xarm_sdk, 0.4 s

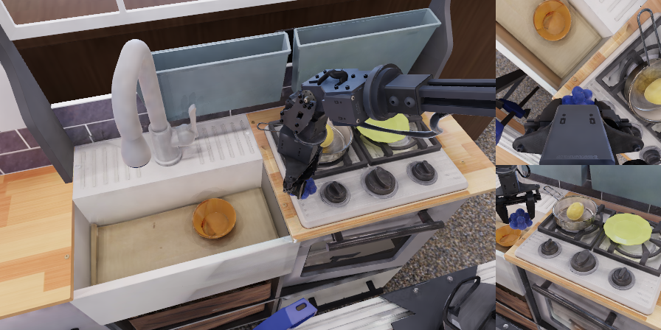R 245 137 69, 0 0 -100, 71 -71 0, 42. Camera -13 282 482, 58 -15 -80, -24 -97 1
arm.set_servo_cartesian([245.2, 136.5, 68.9, -179.8, -0.2, 45.1])
arm.set_gripper_position(643)

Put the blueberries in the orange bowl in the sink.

arm.set_servo_cartesian([252.0, 200.8, 56.9, -180.2, 0.1, 46.1])
arm.set_gripper_position(247)
